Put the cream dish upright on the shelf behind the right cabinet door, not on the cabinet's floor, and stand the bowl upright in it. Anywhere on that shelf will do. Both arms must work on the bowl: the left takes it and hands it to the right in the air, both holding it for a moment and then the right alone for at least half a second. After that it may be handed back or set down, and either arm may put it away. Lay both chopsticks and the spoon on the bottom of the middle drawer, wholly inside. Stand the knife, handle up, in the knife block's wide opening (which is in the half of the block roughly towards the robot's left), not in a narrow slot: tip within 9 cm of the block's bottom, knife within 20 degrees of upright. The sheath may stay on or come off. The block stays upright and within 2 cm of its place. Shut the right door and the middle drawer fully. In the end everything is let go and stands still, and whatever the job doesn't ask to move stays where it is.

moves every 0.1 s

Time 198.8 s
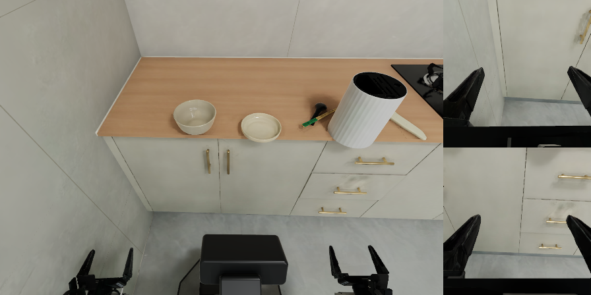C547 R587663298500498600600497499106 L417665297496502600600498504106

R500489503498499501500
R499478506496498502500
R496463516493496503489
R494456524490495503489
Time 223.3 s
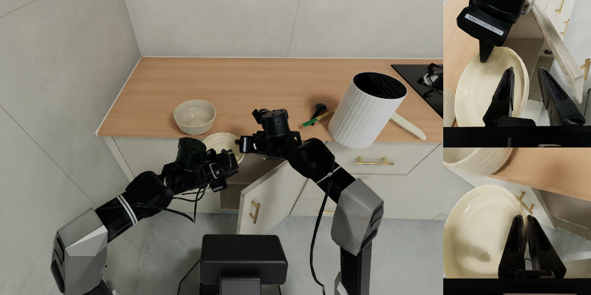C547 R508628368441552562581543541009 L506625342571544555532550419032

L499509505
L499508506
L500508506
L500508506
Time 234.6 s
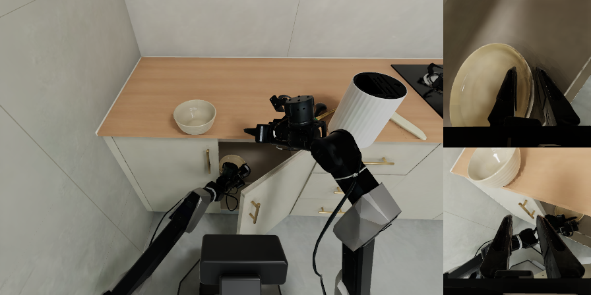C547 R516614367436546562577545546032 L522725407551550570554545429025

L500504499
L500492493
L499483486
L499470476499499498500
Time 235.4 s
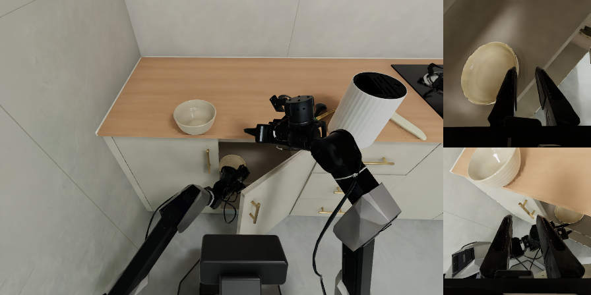C547 R516614367436546562577545546032 L519708389550549571564534431025

L486464452497498495500
L480460457500500498500
L477458459
L476456462502501500505
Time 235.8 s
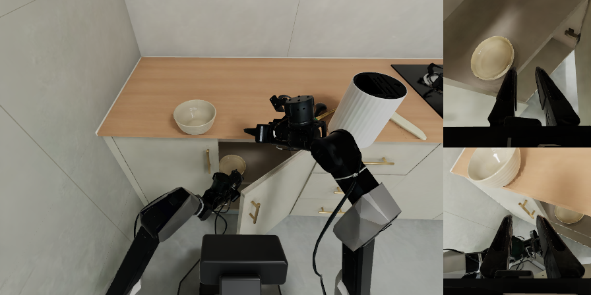C547 R516614367436546562577545546032 L511694373551548571566531432026

L477453464502501500505
L479448472503501501500
L480445477503502501500
L483441485504502501500
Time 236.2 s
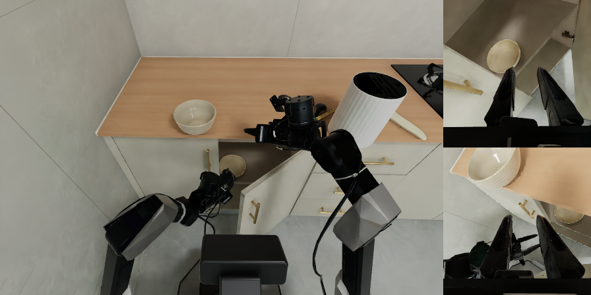C547 R516614367436546562577545546032 L503675363551547572564535432030

L484439491504502501500
L486437498504501500500
L487434501505501499500
L488435502505501500500
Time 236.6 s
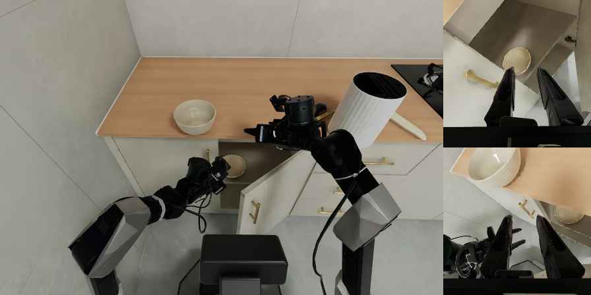C547 R516614367436546562577545546032 L497653361551545573562540432030

L487435502505501500500
L486436506505501500500
L485436511505501500500
L485442523504501500500
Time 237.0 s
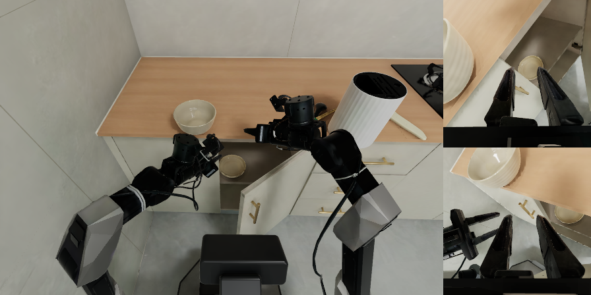C547 R516614367436546562577545546032 L492630364552542574560544433030

L485446532503501499500
L486462542
L487471546
L493484531
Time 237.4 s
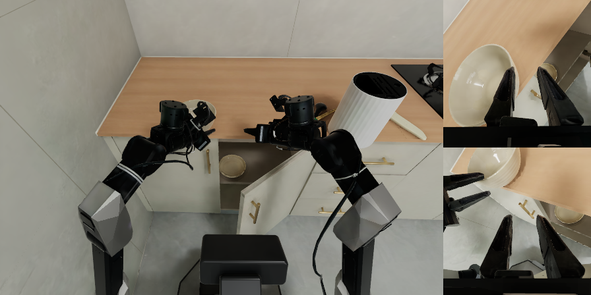C547 R516614367436546562577545546032 L487616376552541575559545433030

L496492517
L499497507
hold
hold
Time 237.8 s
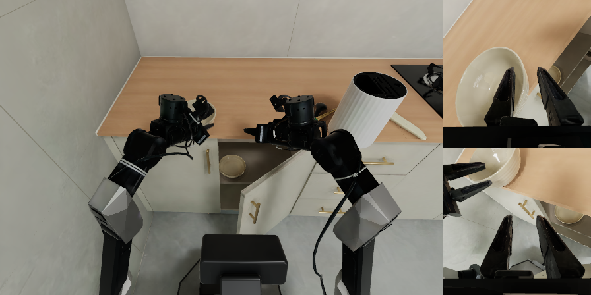C547 R516614367436546562577545546032 L487615380552541575560545434030

hold
hold
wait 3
L500505505501498500500
L501511511502496499500
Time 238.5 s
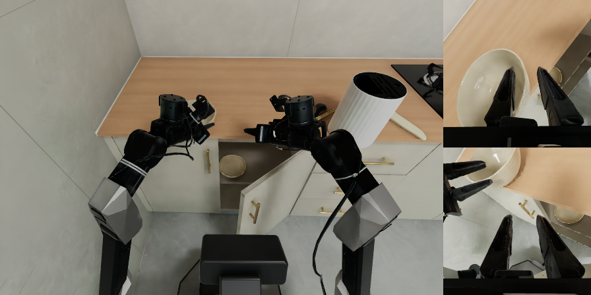C547 R516614367436546562577545546032 L487615381552539576561546435030

L502518514501494499500
L502519514501494498500
L503517513501495498500
L502515512501495499500
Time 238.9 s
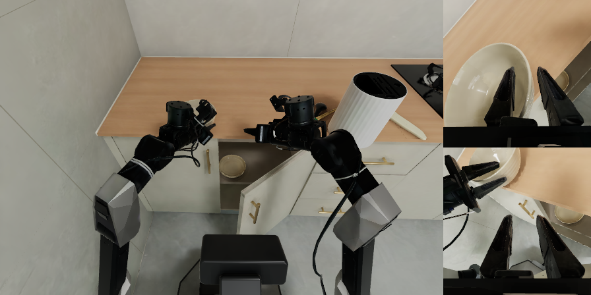C547 R516614367436546562577545546032 L487621387546536581567546441030

L502509507501497499470
L503505502500499499470
L501503500499499500483
L501502500499500500489
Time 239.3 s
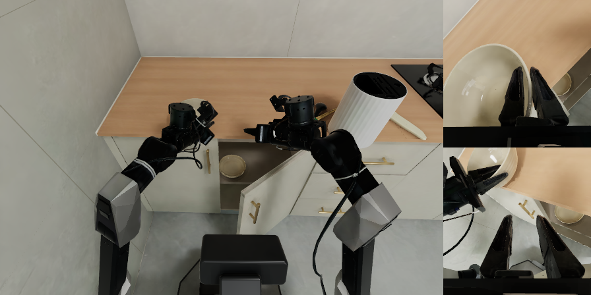C547 R516614367436546562577545546032 L488622388545535582568546443012

L500502500499500500489
L500502500500499500489
L498495496
L496488492
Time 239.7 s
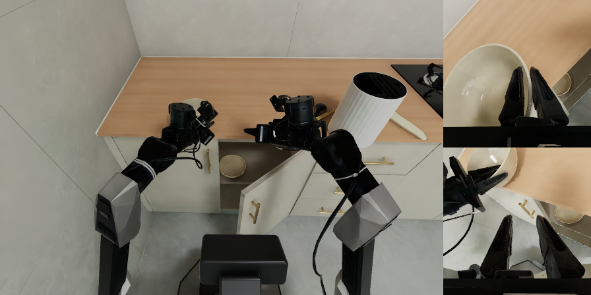C547 R516614367436546562577545546032 L487622388545536582568545443012

L495484489
L494478488
L496480492
L498479496504500498490
